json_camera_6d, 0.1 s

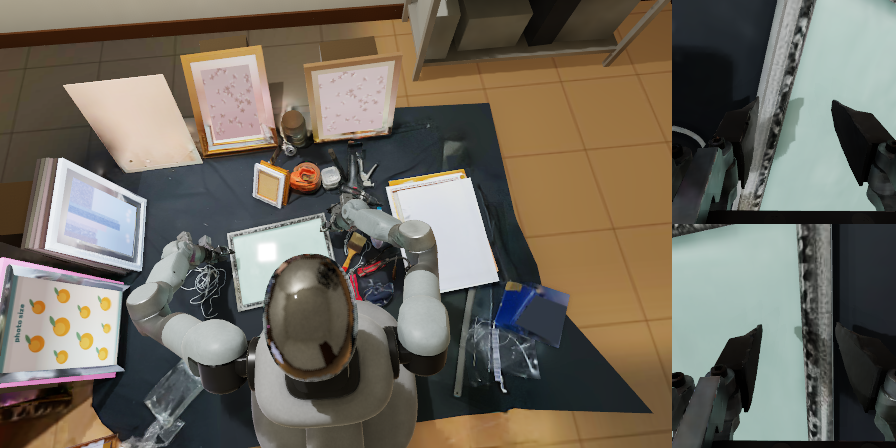R -44 29 1638, -40 25 88, 91 1 41, 46. L -456 135 1609, 38 10 92, 80 -54 -27, 46. Camera 1605, -2 -32 -95
{"right": {"position": [-0.044, 0.029, 1.638], "rotation": [-0.092, -0.968, 0.233, 0.911, 0.013, 0.411], "gripper": 0.046}, "left": {"position": [-0.456, 0.135, 1.609], "rotation": [-0.468, -0.836, 0.287, 0.798, -0.540, -0.270], "gripper": 0.046}}

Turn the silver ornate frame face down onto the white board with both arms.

{"right": {"position": [-0.044, 0.031, 1.640], "rotation": [-0.091, -0.968, 0.233, 0.911, 0.013, 0.411], "gripper": 0.046}, "left": {"position": [-0.455, 0.135, 1.611], "rotation": [-0.469, -0.836, 0.286, 0.797, -0.540, -0.270], "gripper": 0.045}}
